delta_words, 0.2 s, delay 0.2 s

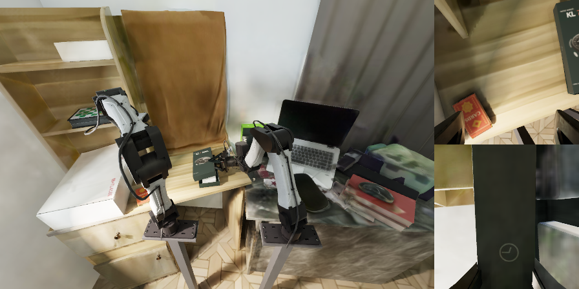R -48 581 662, -97 18 17, 18 98 -4, 31. L -316 377 569, 10 89 44, 99 -11 -1, 69. Camera 652, -2 57 82, 100 3 0

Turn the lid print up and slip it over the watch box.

R down 11 away 1 tipnear 1 close 10 L right 0 tipaway 0 open 1
